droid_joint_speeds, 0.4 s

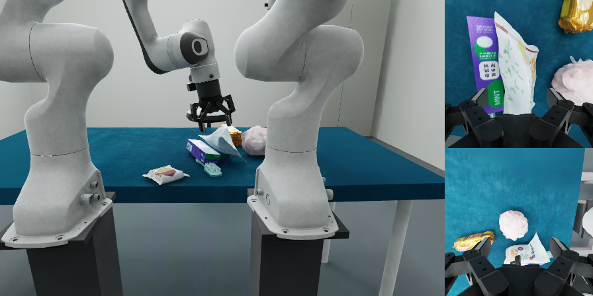R joints -2 -40 -5 -152 -3 113 41, 337 -290 312, 2 2 -100, -100 2 -2, 85. L joints 3 7 -47 -147 -10 157 -100, 332 -95 108, -3 -19 -98, 37 -91 17, 85. Camera -626 -64 339, 95 -5 -30, -5 -100 0

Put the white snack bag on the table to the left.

[0.00, 0.00, 0.00, 0.00, 0.00, 0.00, 0.00, 0.00, -0.12, 0.14, 0.14, 0.01, 0.18, 0.10, -0.13, 0.00]
